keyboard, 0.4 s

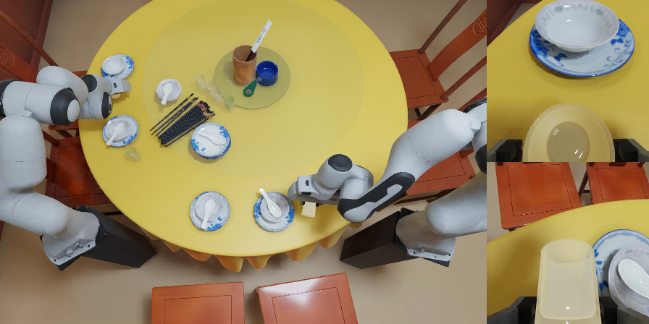R 240 1148 311, -16 97 -18, -99 -15 8, 45. L -637 1222 881, -9 87 49, 98 -1 20, 69. Camera 1264, -1 92 39, 100 1 0

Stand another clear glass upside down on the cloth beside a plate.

R> a46 r11 s14 i10 q2 j1 x7 L> x3
